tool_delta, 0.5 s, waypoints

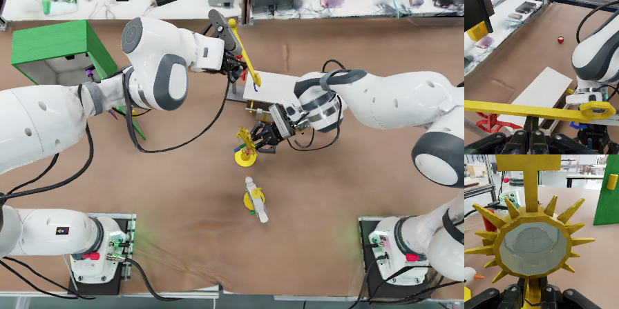R 33 938 346, -86 37 -33, -36 0 93, 17. L 11 675 491, 62 72 32, 44 3 -90, 0. Camera 1051, -2 95 32, 100 2 0

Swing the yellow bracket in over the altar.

R500500500500500500483 L545495539497502497500
